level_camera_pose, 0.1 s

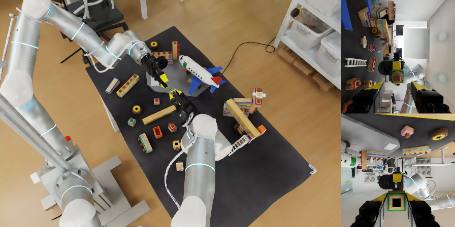R 17 1068 730, -56 1 83, -83 -1 -56, 31. L -25 1066 788, 56 0 -83, 0 -100 0, 45. Camera 1260, 0 87 50, 100 0 0
R504767433444501583417499444031 L494767447556500417500400500045

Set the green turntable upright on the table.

R504766433444500583417499444000 L494766447556500417500400500046
